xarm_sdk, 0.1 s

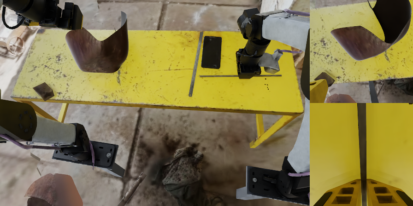R 358 -183 12, 0 0 -100, -99 -13 0, 6. L 275 355 294, 44 1 -90, 0 -100 -1, 94. Camera -108 -14 699, 41 16 -90, 18 -98 -9
right.set_servo_cartesian([358.5, -182.8, 12.2, 179.8, 0.0, -82.5])
right.set_gripper_position(50)
left.set_servo_cartesian([275.1, 354.5, 294.1, -179.6, -26.0, -0.2])
left.set_gripper_position(850)

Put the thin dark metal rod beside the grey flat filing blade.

right.set_servo_cartesian([353.3, -179.6, 24.3, 178.8, -0.1, -82.0])
right.set_gripper_position(0)
